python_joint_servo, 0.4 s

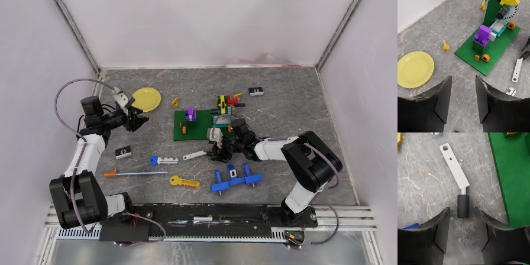R joints 34 98 37 16 -37 -31, 251 -25 27, 12 82 -56, 99 -15 0, 42. L joints 13 73 45 -6 58 30, 343 247 188, 62 -73 -29, -76 -65 -1, 38. Camera -160 0 962, 48 4 -88, 2 -100 -3
right.servo_j([0.588, 1.706, 0.654, 0.274, -0.654, -0.547])
right.gripper.move(0.042)
left.servo_j([0.227, 1.273, 0.784, -0.098, 1.010, 0.530])
left.gripper.move(0.038)

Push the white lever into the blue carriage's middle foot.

right.servo_j([0.595, 1.726, 0.652, 0.320, -0.644, -0.513])
left.servo_j([0.227, 1.273, 0.784, -0.098, 1.006, 0.530])
